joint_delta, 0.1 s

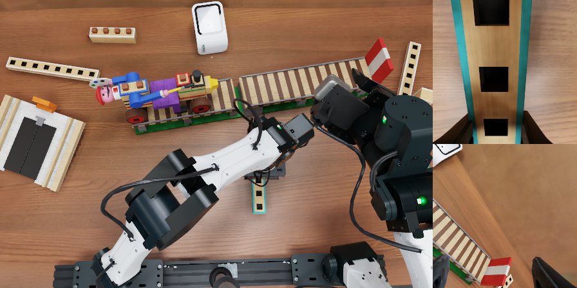R joints 8 51 58 -33 0 -54, 310 -206 340, 91 11 -41, 40 -53 75, 57. L joints -54 124 90 -57 -1 -54, 234 -84 42, 1 -1 -100, -3 -100 1, 31. Camera 22 33 910, 31 -2 -95, -3 -100 1

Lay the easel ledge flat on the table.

R500493517496497495501 L495514483522503494469
